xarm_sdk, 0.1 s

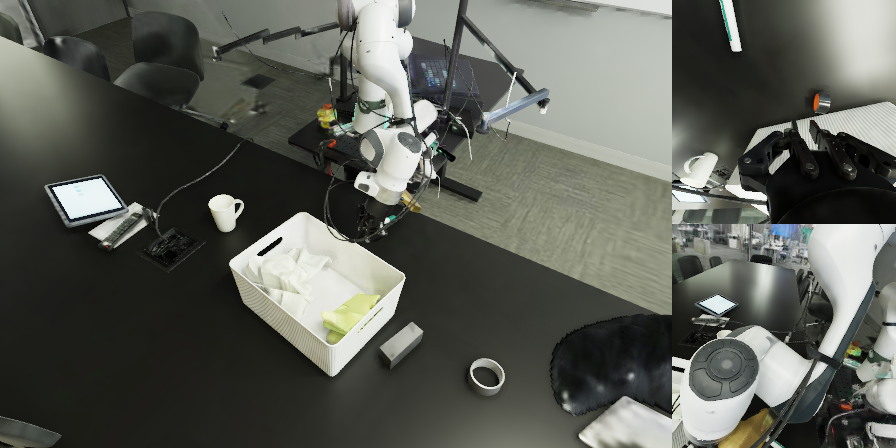R 556 346 117, 24 -21 -95, 44 89 -8, 26. Camera 1337 848 1061, -57 -44 -69, -61 79 0
arm.set_servo_cartesian([555.7, 346.4, 116.9, -175.1, 17.9, 155.2])
arm.set_gripper_position(247)

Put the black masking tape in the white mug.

arm.set_servo_cartesian([559.0, 388.2, 85.7, -179.1, 13.4, 150.7])
arm.set_gripper_position(441)
